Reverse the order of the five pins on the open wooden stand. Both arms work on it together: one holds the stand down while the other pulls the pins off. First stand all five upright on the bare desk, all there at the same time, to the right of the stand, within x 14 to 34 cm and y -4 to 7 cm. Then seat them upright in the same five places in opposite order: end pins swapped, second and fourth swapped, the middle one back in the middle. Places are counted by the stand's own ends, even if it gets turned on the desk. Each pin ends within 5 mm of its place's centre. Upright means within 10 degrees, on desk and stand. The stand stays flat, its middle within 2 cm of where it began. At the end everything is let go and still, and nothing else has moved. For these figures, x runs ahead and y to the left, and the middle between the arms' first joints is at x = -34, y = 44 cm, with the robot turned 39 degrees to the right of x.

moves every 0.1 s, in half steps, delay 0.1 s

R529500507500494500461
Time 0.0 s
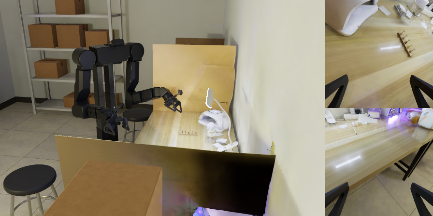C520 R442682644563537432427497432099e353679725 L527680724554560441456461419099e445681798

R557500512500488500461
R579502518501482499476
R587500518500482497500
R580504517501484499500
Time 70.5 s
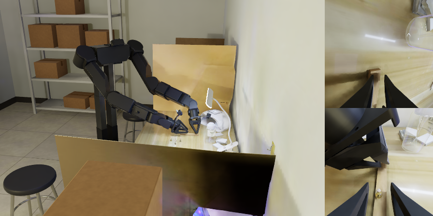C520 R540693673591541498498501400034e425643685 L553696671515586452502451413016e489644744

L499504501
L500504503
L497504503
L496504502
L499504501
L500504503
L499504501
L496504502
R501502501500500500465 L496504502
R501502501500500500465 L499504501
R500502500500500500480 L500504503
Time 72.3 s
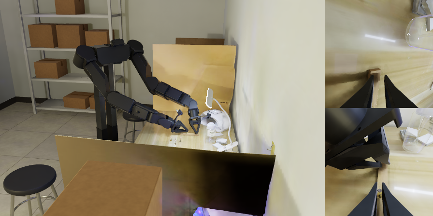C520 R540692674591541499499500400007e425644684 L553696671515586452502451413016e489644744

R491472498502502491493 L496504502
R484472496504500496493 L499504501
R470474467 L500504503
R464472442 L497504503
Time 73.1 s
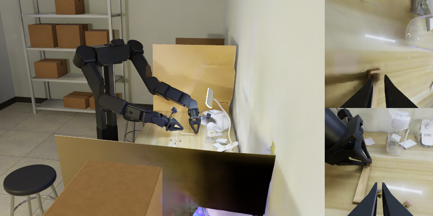C520 R531685661592540499499499400007e413645676 L553696671515586452502451413016e489644744

R454488438501502499493 L497504503
R452492437 L496504502
R451502435503504500493 L499504501
R454508438 L500504503
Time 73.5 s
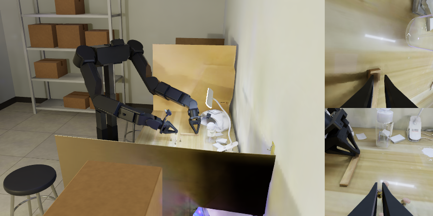C520 R522685652591541499500499400007e406644671 L553696671515586452502451413016e489644744

R457512441 L497504503
R467532448500506503493 L496504502
R479546458 L499504501
R491544475 L500504503
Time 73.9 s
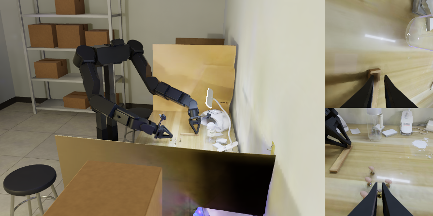C520 R515690643592539499499500400007e403643668 L553696671515586452502451413016e489644744

R498538493503502506493 L497504503
R506518505 L496504502
R507506501 L499504501
R503506500 L500504503
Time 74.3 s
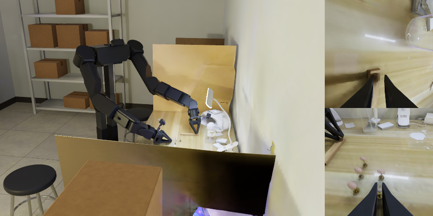C520 R514695641591540498498501400007e406642668 L553696671515586452502451413016e489644744

R500506500 L500504503
R499508499 L496504502
R497508497 L496504502
R497508497 L497504503
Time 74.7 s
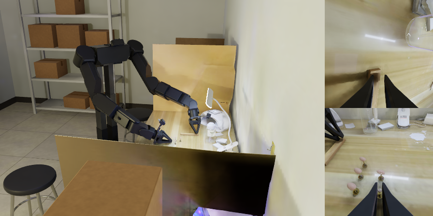C520 R514695641592540498498501400007e407641668 L553696671515586452502451413016e489644744

R496508499 L500504503
R496508499499500504517 L500504503
R497508500500500503517 L497504503
R497506500499500501514 L496504502
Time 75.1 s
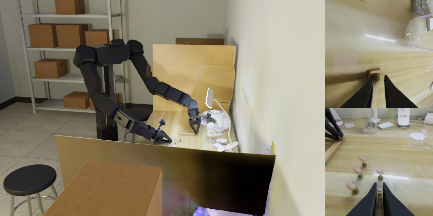C520 R514696641591541498498500400015e407641668 L553696671515586452502451413016e489644744

L499504501
L500504503
L500504503
L496504502
R516480504498498496500 L496504502
R531458504497496494500 L499504501
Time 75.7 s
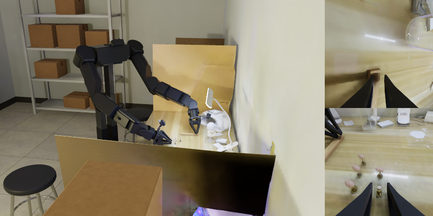C520 R514696640591541498498500400022e407641668 L553696671515586452502451413016e489644744

R538440503497496492500 L500504503
R541422500494496489500 L497504503
R516434504497500492500 L496504502
R490452510500504494500 L500504503
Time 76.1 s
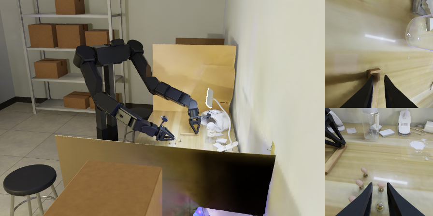C520 R519689641592540499500497400022e407640668 L553696671515586452502451413016e489644744

R454466515503508494500 L500504503
R426486519506510500500 L497504503
R444488519504506498500 L496504502
R456472522501506493500 L499504501
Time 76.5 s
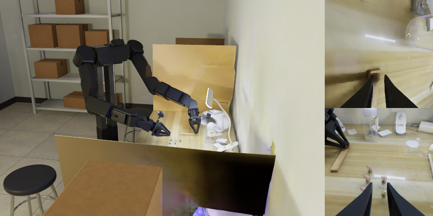C520 R510686644591542494494498400022e395647668 L553696671515586452502451413016e489644744

R450466522503508494500 L500504503
R454476523503504494500 L500504503
R441498514501508499500 L496504502
R437492512503510500500 L496504502
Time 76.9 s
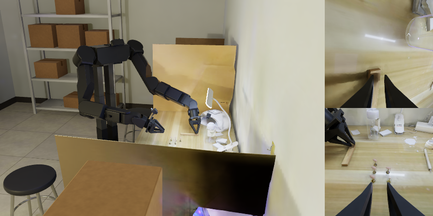C520 R502682648591541490490499401022e383653670 L553696671515586452502451413016e489644744

R448484518503506497500 L499504501
R454490512503506497500 L500504503
R459486509503506497500 L499504501
R456490509501506499500 L497504500
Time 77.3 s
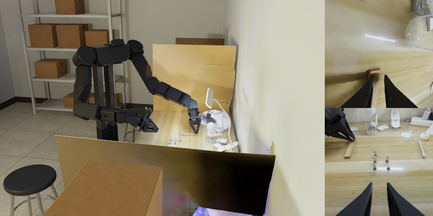C520 R493682651590542486485500401022e374657673 L553696671515586452502451413016e489644744

R461494504501506499500e463518520 L496504502
R470494505501504499500e472516518 L496504502
R472480501 L500504503
R468468503 L500504503
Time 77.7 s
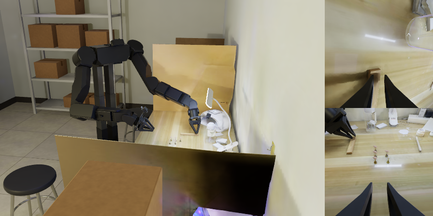C520 R487682653589543484482500402022e368659675 L553696671515586452502451413016e489644744

R473472494 L497504503
R483486492 L497504500
R493498496 L499504501
R493498496 L497504503
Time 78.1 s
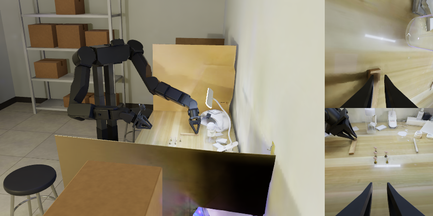C520 R484678653589542484482500402022e365659675 L553696671515586452502451413016e489644744

R493498496 L497504500
R494498497 L500504503
R496500499 L497504503
R497500497 L496504502
R497500497 L499504501
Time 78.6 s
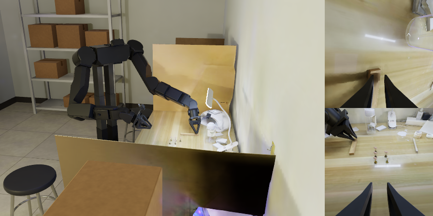C520 R484678653589542484482500402022e365659676 L553696671515586452502451413016e489644744

L500504503
L497504503
L496504502
L499504501
L500504503
L499504501
L499504501
L507486495499500499500e501496499
L525454488493496493500e504488493
L533436482491496489500e505482488
L533444487493496490500e505486491
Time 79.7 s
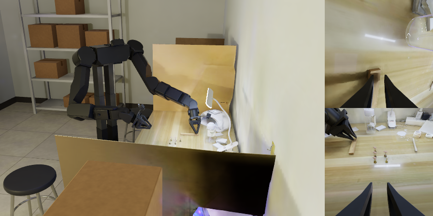C520 R483678653589542483482500402022e364659676 L553696671515586452503451413016e489644744

L531448487493496490500
L525458491494498492500
L521466495495498493500
L520468494495498493500
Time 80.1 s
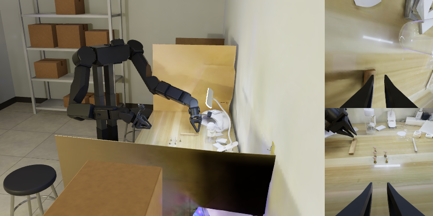C520 R483678653589542483482500402022e364659676 L555693670516586451503450414016e490643743

L521468495495498493500
L515472495497498494500
L511478494
L503488494
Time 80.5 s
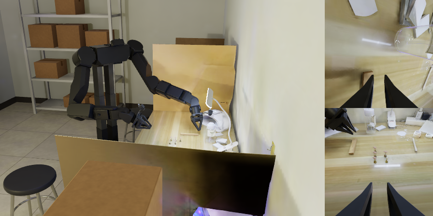C520 R483678653589542483482500402022e364659676 L557690670518584450503448414016e490642743

L498498496
hold
hold
hold
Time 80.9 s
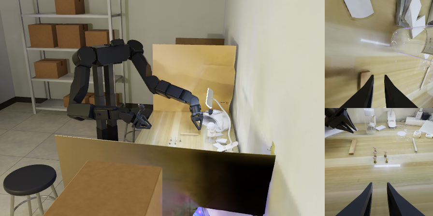C520 R483678653589542483482500402022e364659676 L557689670519584449502448415016e490642743

L500498497501504496500e501500501
L497492483502514486500e501500501
L493486466505530472500e502502504
L478482450508544461500e500502503
L458488439511554456500e499504504
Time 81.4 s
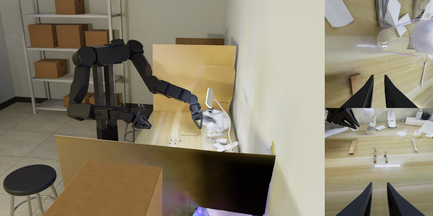C520 R483678653589542483482500402022e364659676 L557683664524581446481450416016e491641743

L432500429514564453500e494508503
L409512427517570453500e493508502
L393522431517572455500e494506500
L382536442518572460500e494506500
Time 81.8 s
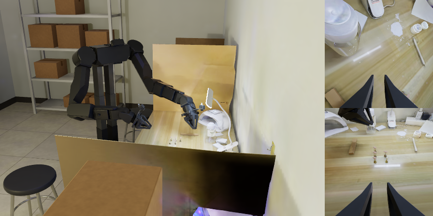C520 R483678653589542483482500402022e364659676 L545678648526576440430471434016e491641743

L381552461520566467500e492508500
L392558479519556474500e492508500
L415554492516542482500e493506499
L448540501511526491500e494506500
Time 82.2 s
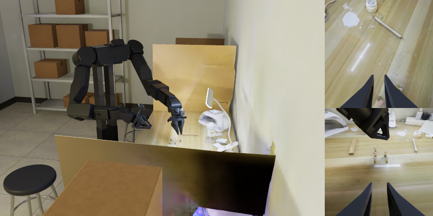C520 R483678653589542483482500402022e364659676 L524683639517577438405497470016e490641742

L478524504506510497500e497504500
L492518506
L495518506
L496518507
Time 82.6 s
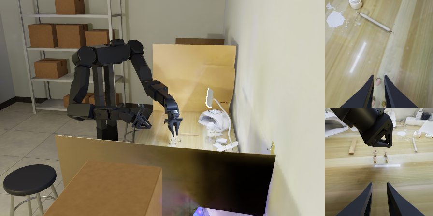C520 R483678653589542483482500402022e364659676 L519685638514578439402501478016e490641742

L496518507
L496518507
L496516507
L497512506
L499508504
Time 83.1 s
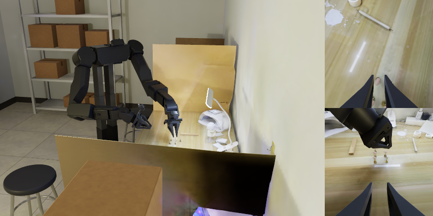C520 R483678653589542483482500402022e364659676 L519687638514578439402501479016e490641742

hold
hold
hold
L504512498e504492496
L510534498e511478488
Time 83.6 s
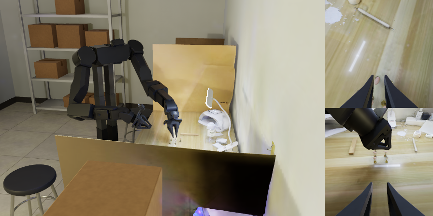C520 R483678653589542483482500402022e364659676 L518688638514578439402500479016e490641742

L513544504e512472487
L513518504e511478491
L504494496
L504486493
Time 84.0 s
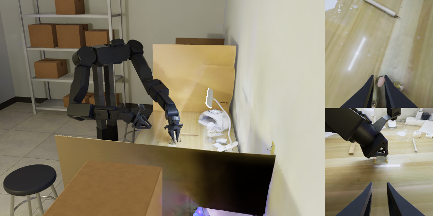C520 R483678653589542483482500402022e364659676 L520696640514579440402500478016e491639741

L504486493
L504484493
L504484493
L504486493
L503488494
